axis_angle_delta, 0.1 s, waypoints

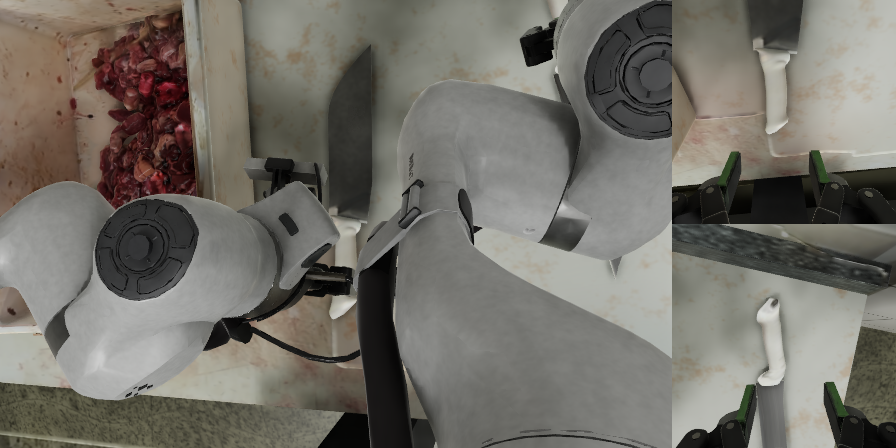R 611 -81 139, 30 0 -95, 24 -97 8, 63. L 340 219 135, -21 -2 -98, -7 -100 3, 64. Camera 453 -14 841, -6 28 -96, -2 -96 -28

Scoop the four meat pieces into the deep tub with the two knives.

done
